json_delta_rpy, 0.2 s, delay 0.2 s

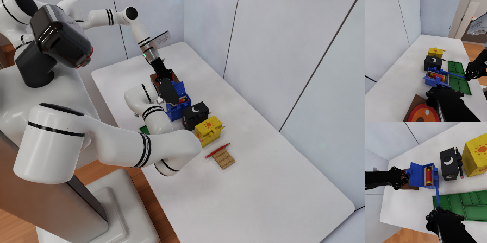R 271 71 93, 20 40 -89, -6 -90 -42, 7. L 404 161 129, 18 -62 -76, -96 -28 1, 0. Camera 66 -501 847, 31 52 -80, 85 -52 0

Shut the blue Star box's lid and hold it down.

{"right": {"position": {"x": 0.3, "y": 0.0, "z": -0.2}, "grip": 0.00}, "left": {"position": {"x": -1.2, "y": -21.5, "z": -2.1}}}
